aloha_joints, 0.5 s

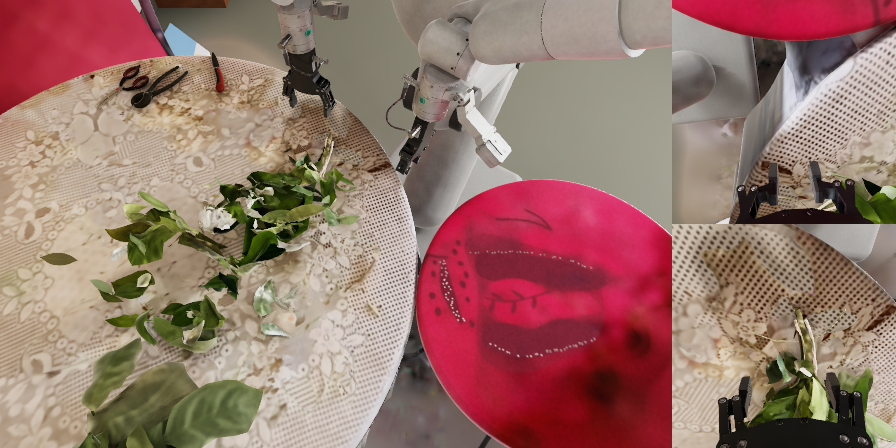R joints 124 55 -128 -133 -6 -26 64, 266 -158 132, 5 5 -100, -18 98 4, 70. L joints -120 25 128 -132 77 -49 -12, 248 68 91, 11 -11 -99, 99 1 11, 29. Camera 739 307 801, -37 -34 -87, -59 80 -6
[-2.087, 0.434, 2.227, -2.306, 1.345, -0.850, -0.203, 0.41, 2.159, 0.954, -2.240, -2.319, -0.099, -0.454, 1.111, 0.99]

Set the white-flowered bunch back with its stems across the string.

done
